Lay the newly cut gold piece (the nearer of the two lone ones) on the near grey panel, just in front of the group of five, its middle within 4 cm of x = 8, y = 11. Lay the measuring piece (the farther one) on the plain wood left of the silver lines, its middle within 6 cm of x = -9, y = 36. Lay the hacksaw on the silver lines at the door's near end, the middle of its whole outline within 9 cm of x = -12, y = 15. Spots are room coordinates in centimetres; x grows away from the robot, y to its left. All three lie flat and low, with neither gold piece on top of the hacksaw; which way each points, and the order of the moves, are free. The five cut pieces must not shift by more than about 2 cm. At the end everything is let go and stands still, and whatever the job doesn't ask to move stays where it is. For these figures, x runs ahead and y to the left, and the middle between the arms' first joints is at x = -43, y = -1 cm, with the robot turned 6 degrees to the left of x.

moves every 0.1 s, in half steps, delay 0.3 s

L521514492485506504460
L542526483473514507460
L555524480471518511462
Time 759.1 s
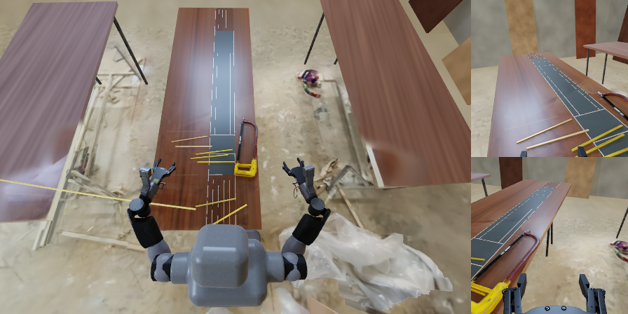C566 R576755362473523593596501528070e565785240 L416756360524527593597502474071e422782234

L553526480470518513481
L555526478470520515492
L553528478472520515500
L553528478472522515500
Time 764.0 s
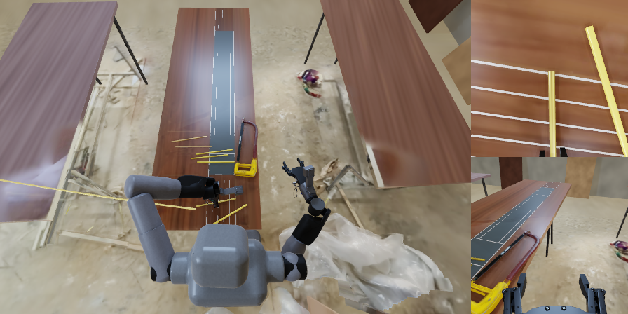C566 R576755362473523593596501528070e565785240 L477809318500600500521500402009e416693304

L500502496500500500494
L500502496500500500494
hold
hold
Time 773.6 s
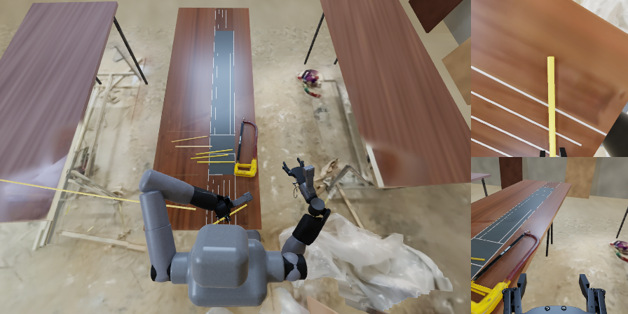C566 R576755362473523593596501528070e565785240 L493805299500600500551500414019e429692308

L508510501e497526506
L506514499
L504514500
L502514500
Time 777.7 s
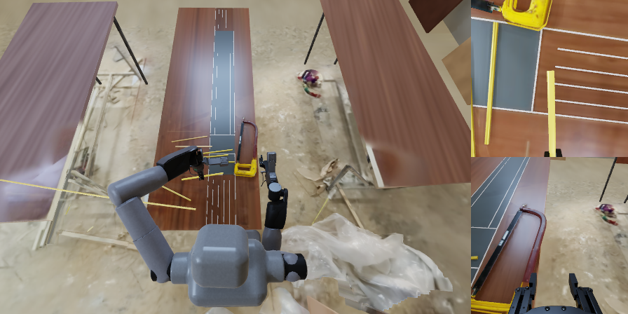C566 R548780380499547588600500502042e546785250 L457789351500600499515499401007e408684297

R465526520490504503500 L473488525500502496494
R471536523486506502500e490490535 L467486528500508498494
R467534522488506503500e494490536 L458484533502506500494
R478524520490506499500 L465486528e490516499
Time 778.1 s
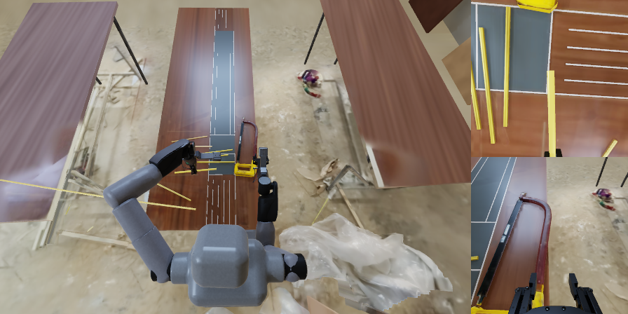C566 R540787385503555584600499497042e541784256 L448785358500600500509500400007e405686296

R484516512494502499500 L480492516500500500494e488518501
R489514509496500502500e513498514 L491496511498502498494
R495520507496502502500e521500512 L486494513
R501518510 L484494514
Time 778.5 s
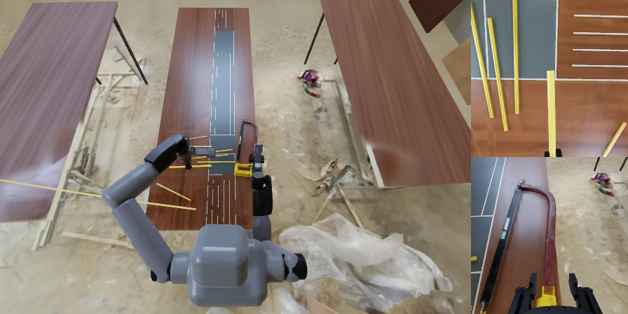C566 R535793388506561579600500493042e539782261 L441782363500600500506500400007e404687296

R499516508496502498500 L487498511502502500494
R499514506 L489498509
R497512506e523500511 L487498507
R498514504498502502500e529500511 L487496507500502500494
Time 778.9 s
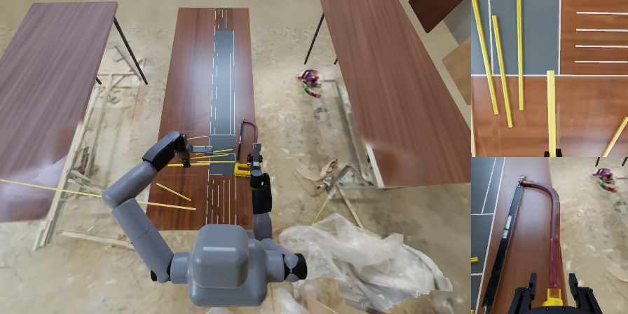C566 R535796390507562578600500492042e541782264 L439781365500600500504500400007e404688296

R505514505 L487496509
R502508504498500500500 L491498507
R502504502 L496500504
Re513500506
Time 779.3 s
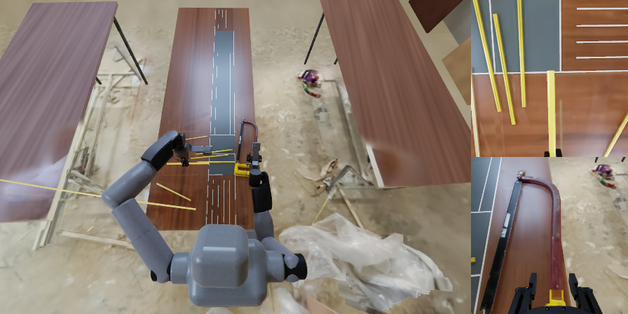C566 R534799391507563577600501491042e543781265 L437780367500600500502500400007e404688296

Re514500504
R504502498
hold
hold
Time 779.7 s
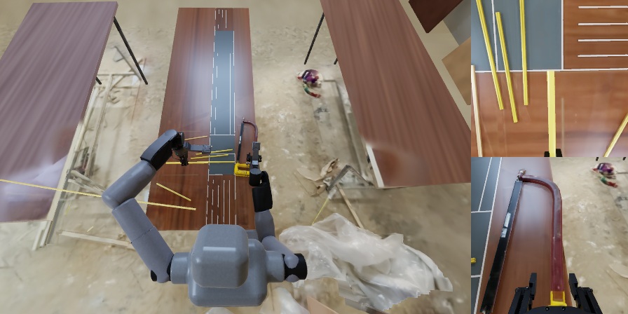C566 R534799391506564577600501491042e545781266 L436780367500600501502501400007e404688296

hold
R505512507498502500500
R511520513
R512520516
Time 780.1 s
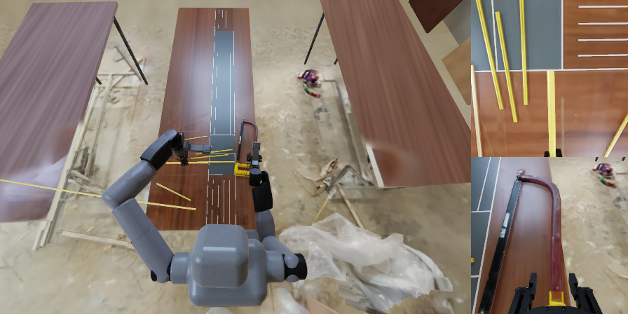C566 R534799391506564577600501491042e545781266 L436780367500600500502500400007e404688296

R511516513500502500500e533498512
R505508507e537498510
R508506503
R504508502
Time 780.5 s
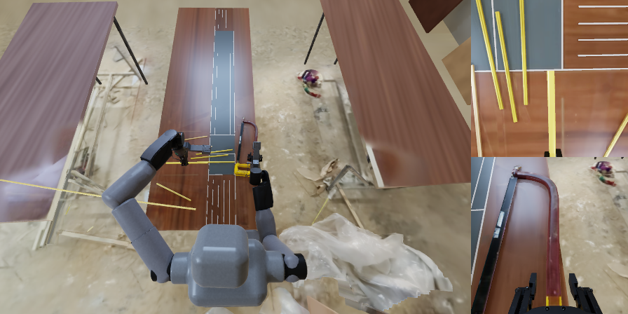C566 R535803393507565576599501490042e547781267 L436780367500600500502500400007e404688296

R500514502
R500514500e526498503
R500514500e532498506
R506508503
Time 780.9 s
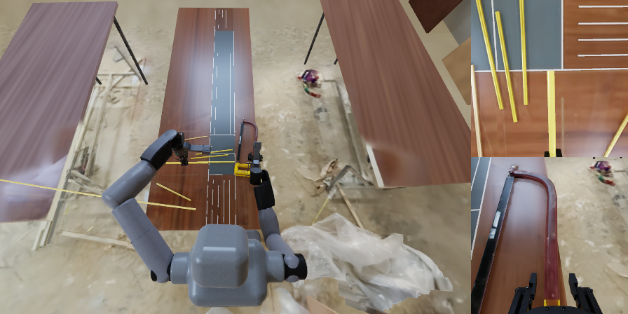C566 R536804394508564576599501489042e552781269 L436780367500600500502500400007e404688296

hold
R502500500500500498460
R502500500500500498460e520496504
R502500500500500500471e523496507
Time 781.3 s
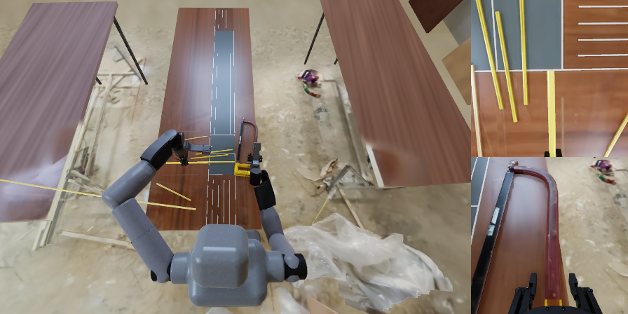C566 R536807394508565576599501490042e555780269 L436780367500600500502500400007e404688296

R502500500500500500480
R502500500500502500480
R500500500500502500480
hold
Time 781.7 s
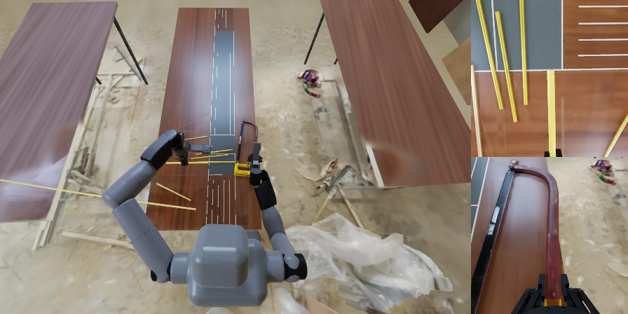C566 R536807394508565576599500490020e557780270 L436780367500600500502500400007e404688296

hold
hold
hold
hold
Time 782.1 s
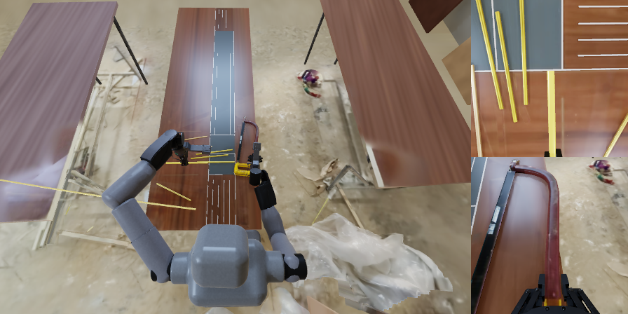C566 R536807394509565576599500489020e557780270 L436780367500600500502500400007e404688296

R498480500
R498462500
R484446482504488500490
R468440462504476502490e542502483
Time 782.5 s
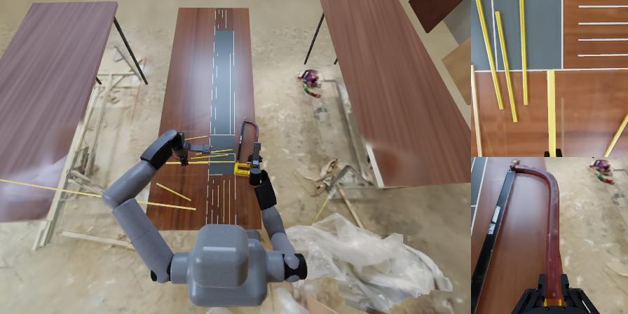C566 R536807394509565576599500489020e557780270 L436780367500600500502500400007e404688296

R466464446502472500490e560502473
R470478444504472496490
R473490453502476498490
R470494450500476500490
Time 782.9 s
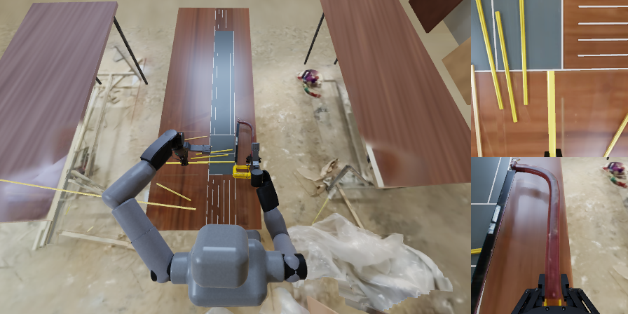C566 R531798388499565576600501501020e561780268 L436780367500600500502500400007e404688296

R466494446502472500490
R469494452502476500490e560484483
R473496453502476498490e564480487
R470492446502472496490
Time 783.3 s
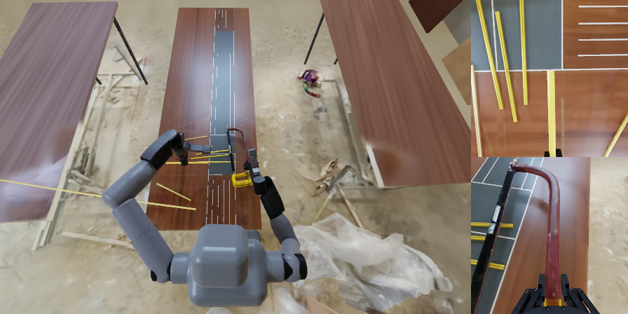C566 R523797376482565574597501523020e573779262 L436780367500600500502500400007e404688296

R473494453502476498490
R471496452502476500490
R466496446502472500490
R469494452502476500490e550468500
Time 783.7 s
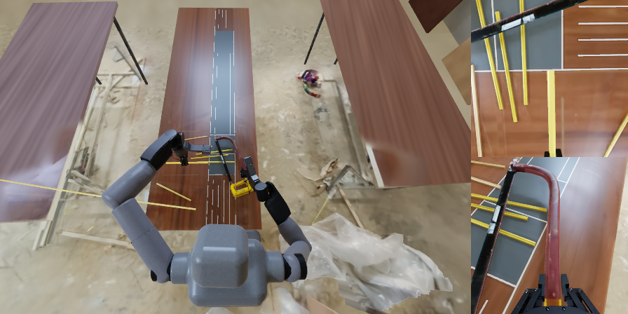C566 R516797366469565570592500540020e585776259 L436780367500600500502500400007e404688296

R471494454502476498490e548466504
R468492448502472498490
R471492454502476500490
R471492454502476498490
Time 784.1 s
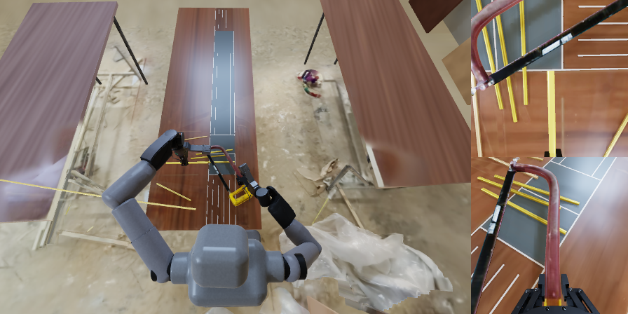C566 R510797355457565563583501556020e593771258 L436780367500600500502500400007e404688296

R464492447502472498490
R467492456504476500490
R469498456504476500490
R467504452502474500490
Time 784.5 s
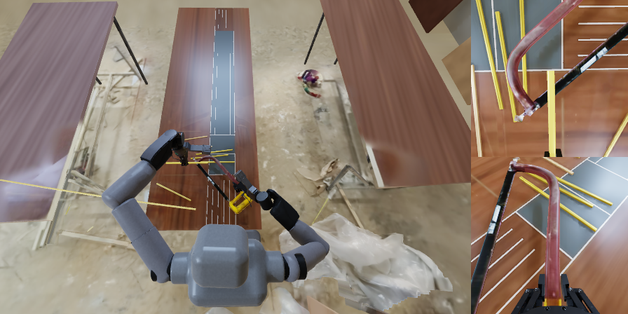C566 R502797344445565552570501572020e599766258 L436780367500600500502500400007e404688296

R469504454500476500490
R479510469502484500490
R484514480502490502490
R488518484500492500490
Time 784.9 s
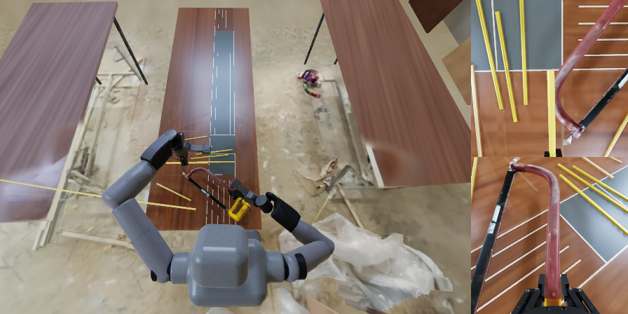C566 R496799334437565542556501583020e603762259 L436780367500600500502500400007e404688296

R491516489502494500490
R493508493
R498510498
R500510500
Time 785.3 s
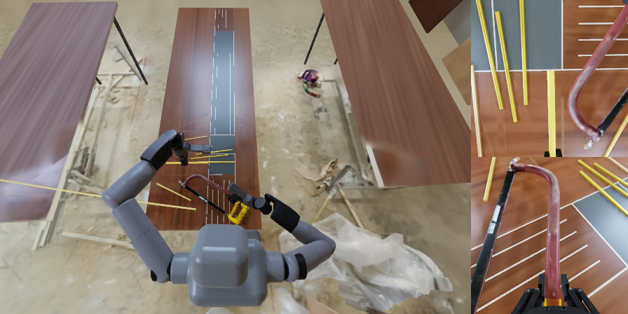C566 R493803330434564539551500586020e604761259 L436780367500600500502500400007e404688296

R500510502
R498510500
R498510500
R496504500
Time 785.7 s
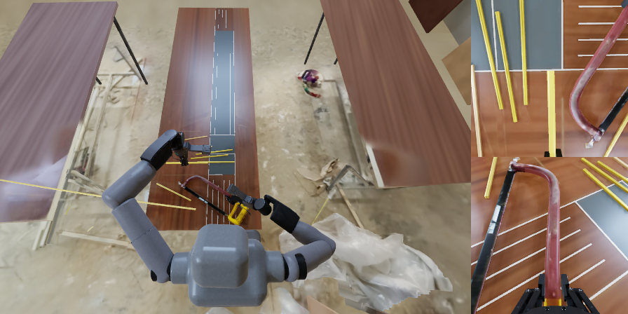C566 R493805330434564539551500586020e604761259 L436780367500600500502500400007e404688296

R496498502500498500516
R498496502500498500516
R498496502500500500514
hold
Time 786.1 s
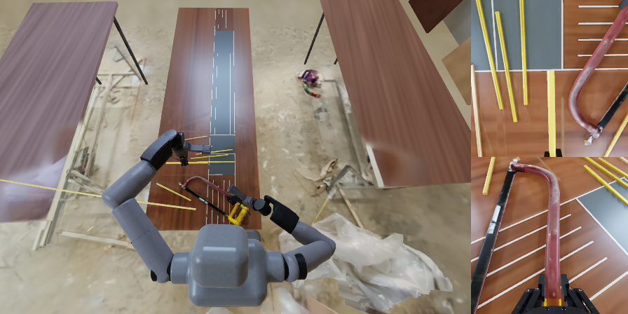C566 R493807330434565538550500586021e604762259 L436780367500600500502500400007e404688296

hold
hold
hold
R509478495 L518510500
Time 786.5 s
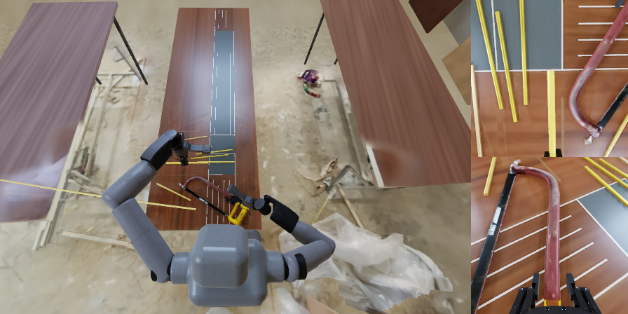C566 R493806330434565538550500586035e604761259 L436780367500600500502500400007e405689297

R517456492 L538518500
R536446498502504502500 L556522501
R550450504504506502500 L564524501
R548464504 L552522502
R553474508500504498500 L552522502
R563478515500504500500 L560526503
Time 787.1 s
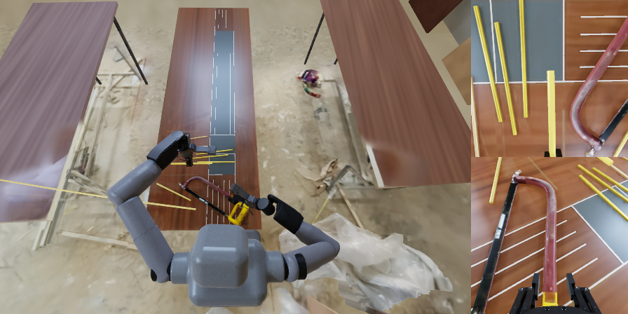C566 R499796329433563540552501585035e608756256 L446785368500600500502500400007e408690300

R570478520502506500500 L570528502
R547490512 L542518501
R547494513500504498500 L542518501
R558490517500504502500 L554522504
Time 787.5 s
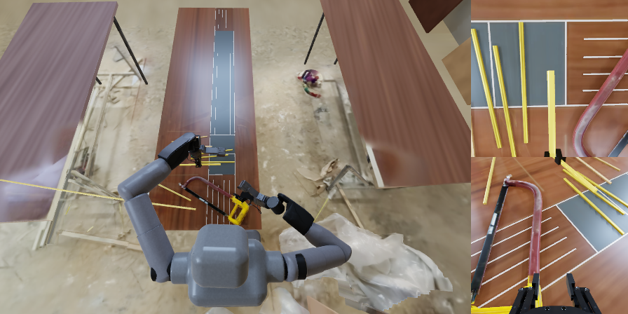C566 R510790332434562543555501584035e615748252 L457790368500600500502500400007e415693304

R576490525502508500500e525444473 L570528502
R551498514500506498500e514468482 L542518501
R549500512500504498500 L536520500
R560492517500504500500 L544528505
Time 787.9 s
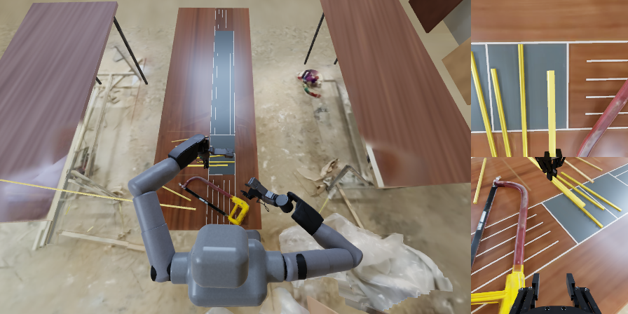C566 R520787336435560546557500582035e620738249 L467794369500600501502501400007e421697307

R578492523500508498500 L556536501
R551498514 L534522500
R547500512500504498500 L520522500
R549492514 L516526502
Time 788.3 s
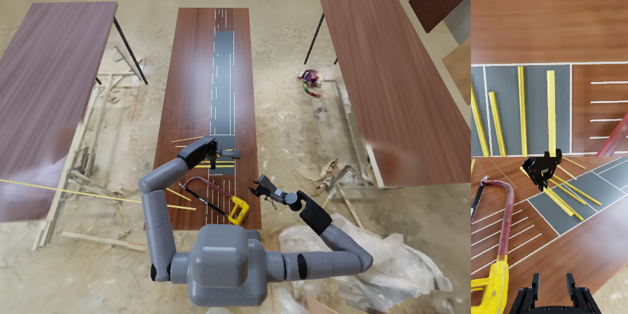C566 R529785339435559548560501580035e622730246 L474799369500600501502501400007e427700310

R556496517500504496500 L518528498
R545498513 L514522500
R525500507498502498500 L508510501
R521500507500504500500 L504508500
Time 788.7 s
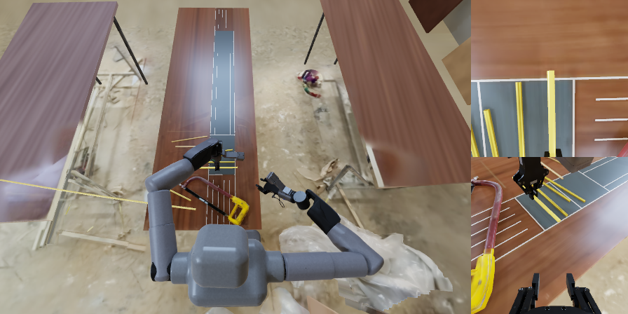C566 R540784342437559550562500578035e624718245 L479805369500600500502500400007e431704311

R521498507 L502508500
R526502505 L502510500
R520500504 L502508500
R518500504 L502506500
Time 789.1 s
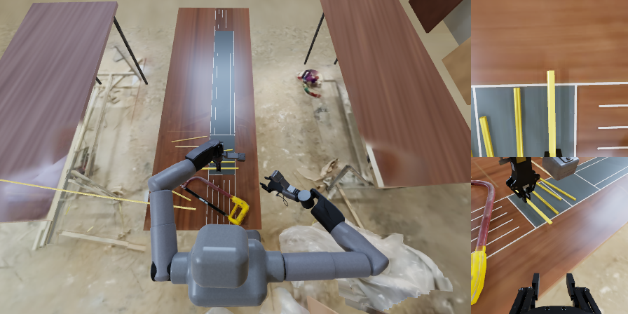C566 R544783344437558551563500577035e624713246 L480807369500600500502500400007e433706312

R516500504 L502506500
R516498504500502500500 L502506500
R516498504 L502506500
R512502501 L502502500500500500514e498512500
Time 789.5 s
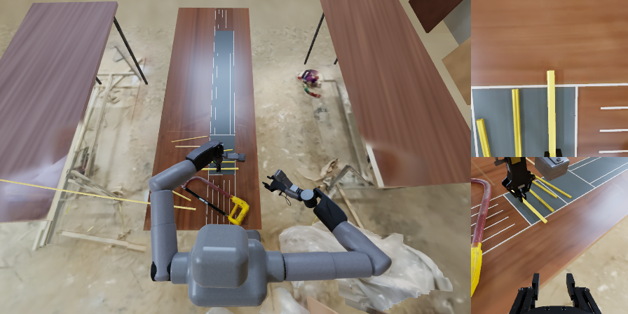C566 R547782344437559551563500577035e624710246 L480808369500600500502500400007e433708312

R506502501 L500500502500500500513e496510500
L502500500498498498510
hold
hold
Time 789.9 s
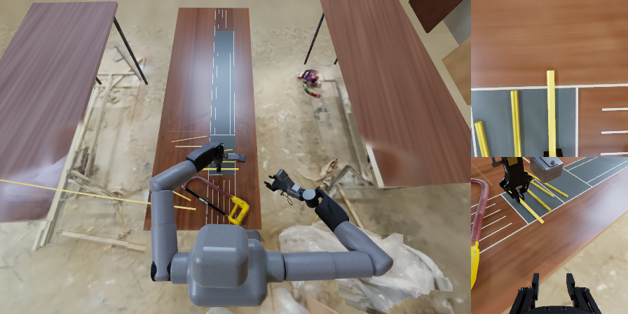C566 R549782345438558552564500577035e624709246 L481809369500600500502500400018e433709312

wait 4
L500478500
L500458500
L500432504
L500422502
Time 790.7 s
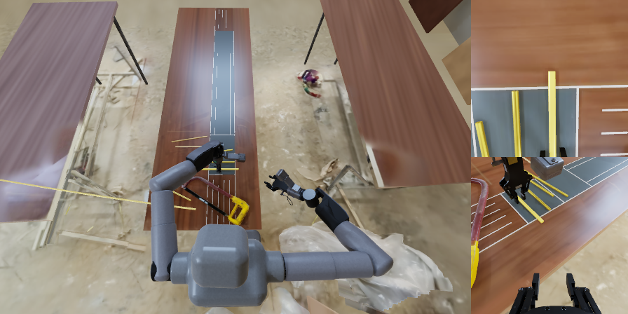C566 R549782345438559552564500577035e624708246 L480808369500600499502499400019e432708312

L502416504
L502416502
L500448504
L500482504
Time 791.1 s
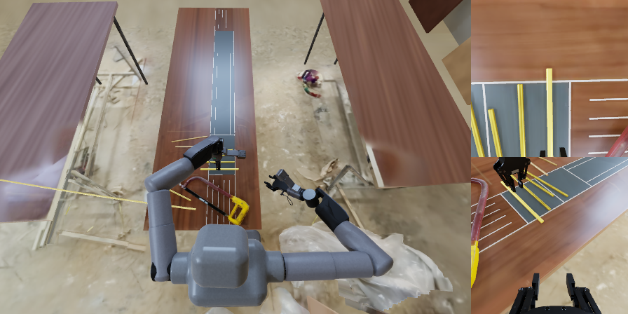C566 R549782345438559552564500577035e624708246 L480794369500600499502499400019e431701311

hold
hold
hold
hold
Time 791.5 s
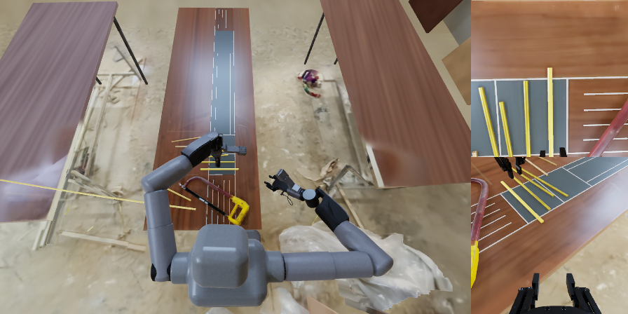C566 R549782345438559552564500577035e624708246 L480788369500600500502500400019e430696310

hold
hold
hold
hold
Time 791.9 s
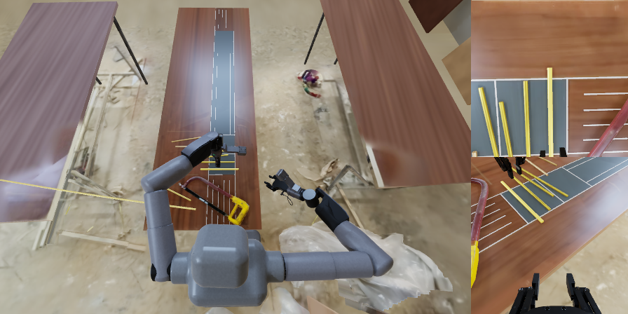C566 R549782345438559552564500577035e624708246 L481788369501600500502500400019e430696310

hold
hold
hold
hold
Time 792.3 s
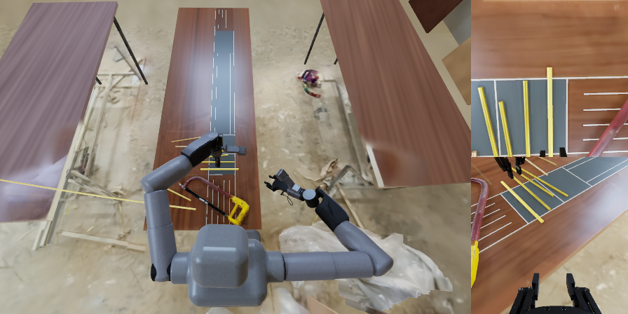C566 R549782345438559552564500577035e624708246 L480788369500600500502500400019e430696310

done
